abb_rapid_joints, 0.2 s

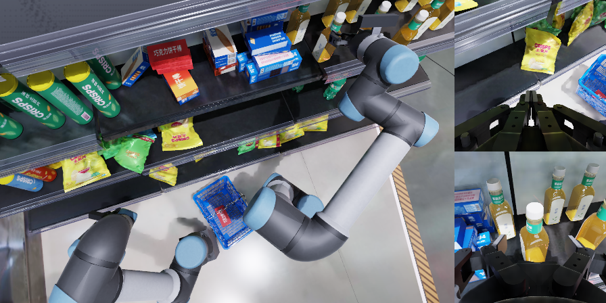R joints -235 -114 95 -121 -57 -24, 460 -441 1263, 81 -22 -54, -26 -97 0, 78. L joints -129 -65 137 -169 -128 78, 284 569 629, 53 -31 -78, -50 -87 0, 1. Camera 0 104 1894, 31 -10 -95, -31 -95 0
T_ROB_R: MoveAbsJ [-235.0,-114.2,94.7,-120.8,-56.9,-24.4], vmax, fine, tool0;
T_ROB_R: g_MoveTo 77.9;
T_ROB_L: MoveAbsJ [-129.3,-64.7,136.6,-169.0,-127.6,78.2], vmax, fine, tool0;
T_ROB_L: g_MoveTo 1.1;

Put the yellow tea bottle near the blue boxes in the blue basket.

T_ROB_R: MoveAbsJ [-234.2,-113.6,94.9,-121.9,-57.5,-23.9], vmax, fine, tool0;
T_ROB_R: g_MoveTo 54.9;
T_ROB_L: g_MoveTo 0.3;
